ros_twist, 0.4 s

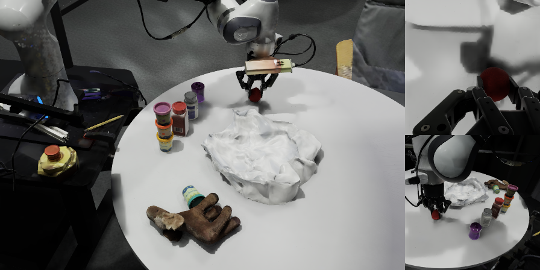R 587 256 26, 0 0 -100, -94 -34 0, 37. Camera 701 -905 906, -18 71 -68, 97 25 0

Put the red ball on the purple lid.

twist: {linear: {x: -0.006, y: -0.003, z: 0.008}, angular: {x: -0.01, y: 0.02, z: 0.00}}
gripper: {position: 0.000}
